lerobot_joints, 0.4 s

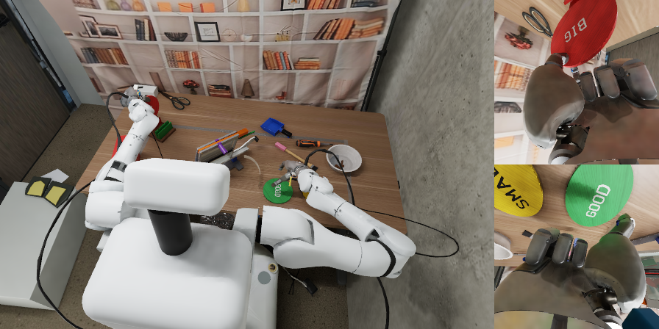R joints -72 -75 -14 -132 0 -34 9, 448 -215 61, -7 30 -95, -94 29 16, 91, tips -77 -114 230, -75 -223 229, -31 -148 132, -10 -150 128, 9 -157 121. L joints 23 30 19 -81 20 59 5, 752 460 194, 52 -14 -84, 31 95 3, 4, tips -52 163 212, -54 177 214, -28 156 122, -8 158 118, 12 163 109. Camera -287 -155 1106, 61 7 -79, 11 -99 0
{"right_j1.pos": -71.6, "right_j2.pos": -74.9, "right_j3.pos": -14.4, "right_j4.pos": -131.6, "right_j5.pos": -0.2, "right_j6.pos": -34.0, "right_j7.pos": 9.1, "right_grip.pos": 96, "right_thumb_x.pos": -77.2, "right_thumb_y.pos": -114.0, "right_thumb_z.pos": 229.7, "right_index_x.pos": -75.4, "right_index_y.pos": -222.9, "right_index_z.pos": 229.4, "right_middle_x.pos": -30.9, "right_middle_y.pos": -147.9, "right_middle_z.pos": 132.3, "right_ring_x.pos": -9.9, "right_ring_y.pos": -149.6, "right_ring_z.pos": 128.4, "right_little_x.pos": 9.3, "right_little_y.pos": -156.7, "right_little_z.pos": 120.9, "left_j1.pos": 22.7, "left_j2.pos": 30.2, "left_j3.pos": 19.3, "left_j4.pos": -80.5, "left_j5.pos": 20.1, "left_j6.pos": 58.6, "left_j7.pos": 4.6, "left_grip.pos": 4, "left_thumb_x.pos": -52.2, "left_thumb_y.pos": 163.3, "left_thumb_z.pos": 212.1, "left_index_x.pos": -53.6, "left_index_y.pos": 177.3, "left_index_z.pos": 214.2, "left_middle_x.pos": -28.3, "left_middle_y.pos": 155.9, "left_middle_z.pos": 121.7, "left_ring_x.pos": -7.9, "left_ring_y.pos": 158.4, "left_ring_z.pos": 118.0, "left_little_x.pos": 12.2, "left_little_y.pos": 163.0, "left_little_z.pos": 108.7}

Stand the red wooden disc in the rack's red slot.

{"right_j1.pos": -70.9, "right_j2.pos": -69.4, "right_j3.pos": -18.5, "right_j4.pos": -126.1, "right_j5.pos": -6.5, "right_j6.pos": -30.0, "right_j7.pos": 10.4, "right_grip.pos": 98, "right_thumb_x.pos": -77.1, "right_thumb_y.pos": -114.3, "right_thumb_z.pos": 229.8, "right_index_x.pos": -75.3, "right_index_y.pos": -222.5, "right_index_z.pos": 229.5, "right_middle_x.pos": -30.9, "right_middle_y.pos": -147.9, "right_middle_z.pos": 132.3, "right_ring_x.pos": -9.9, "right_ring_y.pos": -149.7, "right_ring_z.pos": 128.4, "right_little_x.pos": 9.3, "right_little_y.pos": -156.7, "right_little_z.pos": 120.9, "left_j1.pos": 25.6, "left_j2.pos": 28.2, "left_j3.pos": 18.5, "left_j4.pos": -76.5, "left_j5.pos": 19.9, "left_j6.pos": 53.2, "left_j7.pos": 9.5, "left_grip.pos": 0, "left_thumb_x.pos": -52.6, "left_thumb_y.pos": 162.7, "left_thumb_z.pos": 212.5, "left_index_x.pos": -53.5, "left_index_y.pos": 177.1, "left_index_z.pos": 214.1, "left_middle_x.pos": -28.4, "left_middle_y.pos": 155.9, "left_middle_z.pos": 121.6, "left_ring_x.pos": -7.9, "left_ring_y.pos": 158.4, "left_ring_z.pos": 118.0, "left_little_x.pos": 12.2, "left_little_y.pos": 163.0, "left_little_z.pos": 108.7}
